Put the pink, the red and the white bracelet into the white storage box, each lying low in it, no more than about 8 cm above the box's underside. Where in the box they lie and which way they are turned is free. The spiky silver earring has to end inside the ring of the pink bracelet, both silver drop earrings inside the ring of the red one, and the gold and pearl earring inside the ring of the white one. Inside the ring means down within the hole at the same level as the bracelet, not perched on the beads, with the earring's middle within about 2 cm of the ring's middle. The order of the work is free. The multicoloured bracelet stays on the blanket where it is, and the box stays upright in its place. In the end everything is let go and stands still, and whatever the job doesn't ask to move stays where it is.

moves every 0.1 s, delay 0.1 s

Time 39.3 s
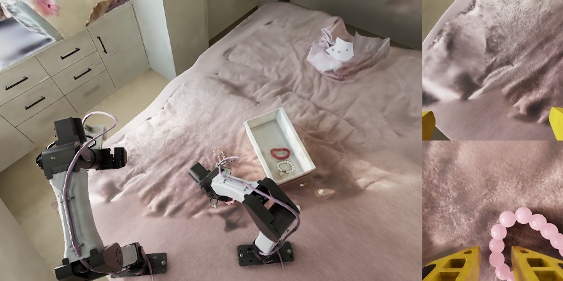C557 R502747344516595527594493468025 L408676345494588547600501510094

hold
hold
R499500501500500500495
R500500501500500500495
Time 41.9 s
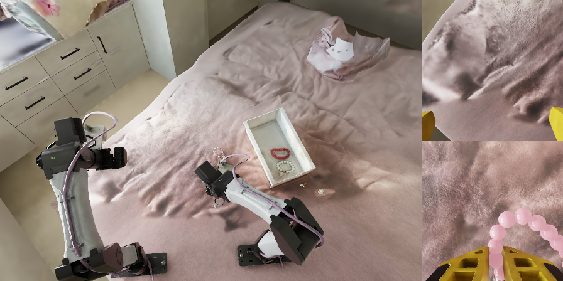C557 R501734343500592538597509478010 L408676345494588547600501510094

R502504499
R502503499
hold
hold
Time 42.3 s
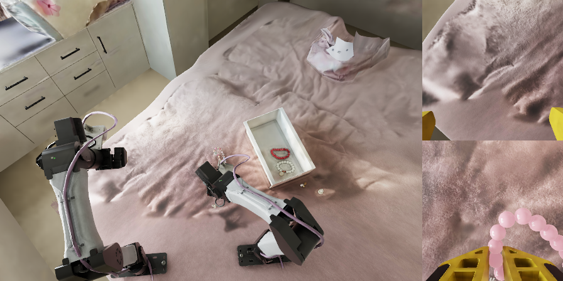C557 R501735343500593537597508479010 L408676345494588547600501510094

hold
hold
hold
hold
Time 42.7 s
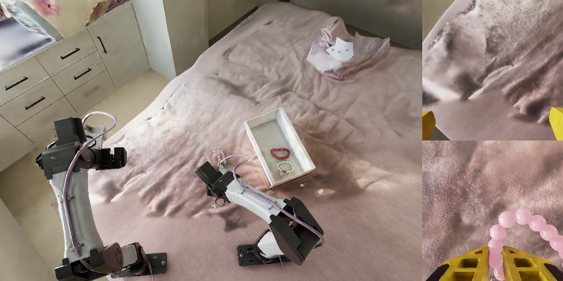C557 R501735343500593538597508479010 L408676345494588547600501510094

R503486501504495503500
R505472502509490507500
R512464509512489507500
R516462515513489506500
R521472521510491501500
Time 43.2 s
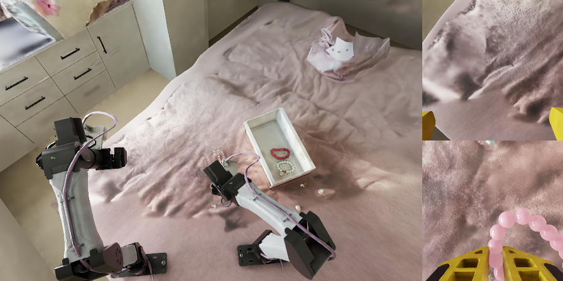C557 R505727345492589545598516485010 L408676345494588547600501510094

R523480523508491498500
R524484525506491496500
R523482528506491496500
R522481531506490495500
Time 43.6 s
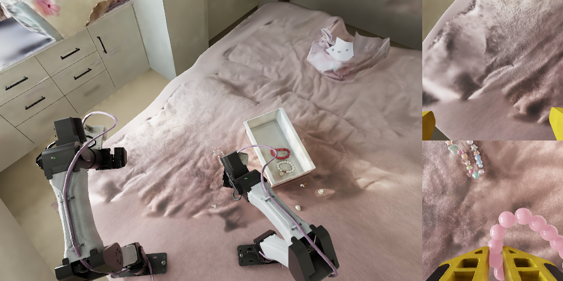C557 R515723351493587549598515489010 L408676345494588547600501510094

R521479534507490495500
R521481535506489494500
R522482535506489494500
R522482536506488494500
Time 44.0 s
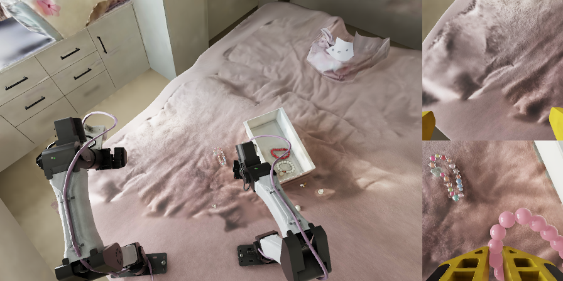C557 R526720361496586551600508495010 L408676345494588547600501510094

R523482537506487494500
R523482537507486493500
R523481538507486493500
R523481538507485492500
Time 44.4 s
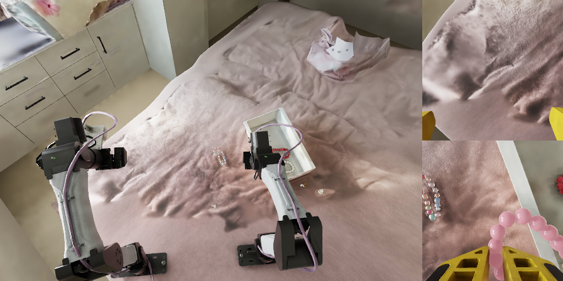C557 R536718370498585552600500502010 L408676345494588547600501510094

R524481539507485492500
R524485539507484492500
R524489538506483492500
R522495539505482492500
